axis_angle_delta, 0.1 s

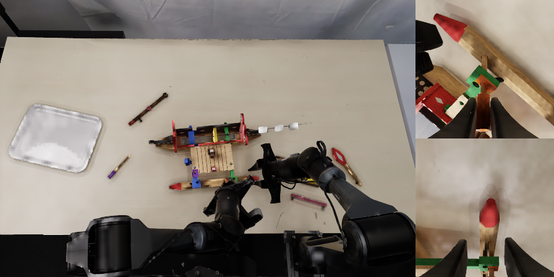R 209 -154 61, 6 50 -86, -98 -13 -14, 32. L 184 -77 75, 65 -12 -75, -46 72 -52, 10. Camera 7 2 933, 34 -2 -94, 0 -100 2

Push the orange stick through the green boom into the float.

right position: -0.2 -0.4 0.7; rotation: 0.22 0.46 -0.86 0.9; gripper: 3.2
left position: 0.0 0.0 0.0; rotation: 0.62 -0.46 0.64 0.1; gripper: 0.0
